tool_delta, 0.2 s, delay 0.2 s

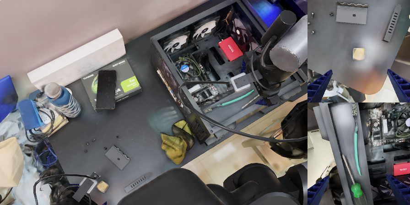R 299 794 299, -10 99 -3, -35 -1 94, 102. L -209 990 -19, 24 91 35, 83 0 -56, 102. Camera 1095, 0 95 30, 100 0 0

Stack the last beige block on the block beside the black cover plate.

done
